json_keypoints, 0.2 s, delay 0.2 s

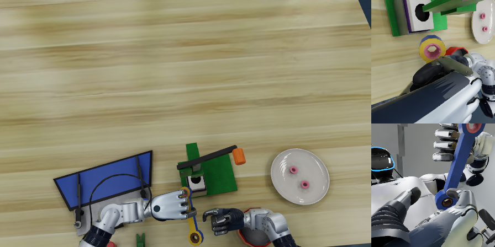R 187 -14 145, -27 61 74, 23 79 -56, 33, tips 13 72 137, 14 117 135, -1 78 86, -15 79 84, -29 84 78. L 215 48 173, 9 -55 -83, -1 -83 55, 15, tips -4 85 130, -7 113 131, 4 82 83, 18 84 81, 32 88 73. Camera 71 45 1030, 43 0 -90, -5 -100 -2
{"right": {"points": [219.9, -87.1, 55.3, 181.1, -34.7, 159.4, 193.2, 6.9, 129.7], "thumb": [13.2, 71.7, 136.6], "index": [13.7, 117.1, 135.0], "middle": [-0.6, 77.9, 85.7], "ring": [-15.0, 79.4, 84.0], "little": [-29.4, 83.9, 77.8]}, "left": {"points": [204.4, 114.2, 273.2, 215.2, 33.5, 183.2, 215.6, 63.1, 163.7], "thumb": [-3.8, 84.6, 130.3], "index": [-6.8, 113.4, 130.8], "middle": [3.8, 81.7, 83.3], "ring": [18.0, 83.7, 80.8], "little": [31.9, 88.1, 73.4]}}

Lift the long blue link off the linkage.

{"right": {"points": [219.9, -87.1, 55.0, 181.2, -34.5, 159.0, 193.2, 6.6, 129.7]}, "left": {"points": [201.9, 94.9, 281.1, 207.5, 17.1, 189.3, 210.3, 33.4, 178.0], "thumb": [-3.8, 84.5, 130.4], "index": [-6.7, 113.0, 130.6]}}
